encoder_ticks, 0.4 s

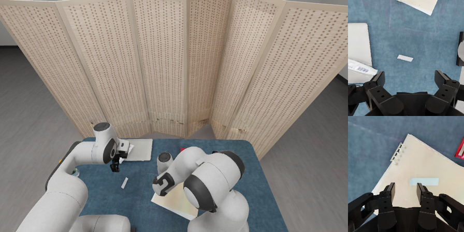R joints 8 5 28 -158 -2 162 -18, 309 -9 69, -2 2 -100, 19 -98 -2, 38. L joints 0 -40 0 -154 0 113 44, 326 250 306, -3 0 -100, -100 -1 3, 85. Camera -116 -64 1161, 70 -1 -72, -1 -100 0
2140,2102,2370,256,2023,3886,1849,38,2044,1594,2050,291,2051,3336,2554,85

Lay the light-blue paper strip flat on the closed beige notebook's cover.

2163,1914,2377,249,2169,3725,1736,85,2044,1594,2050,291,2051,3336,2554,85
